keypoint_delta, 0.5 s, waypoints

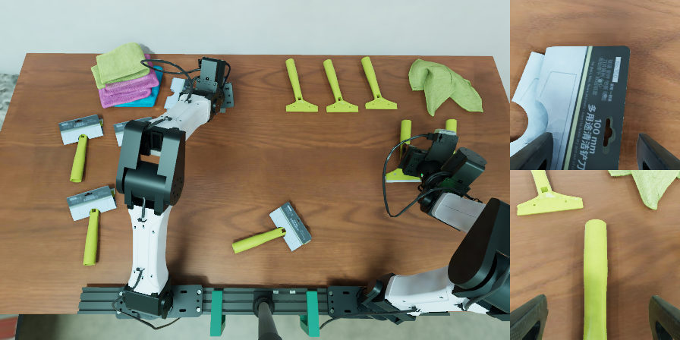R 454 714 319, 15 56 82, 98 1 -18, 66. L -99 756 520, 6 77 63, 99 -10 4, 52. Camera 794, 1 94 34, 100 -1 0

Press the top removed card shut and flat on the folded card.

R500497498496497502505498501 L502522499503498497513501500
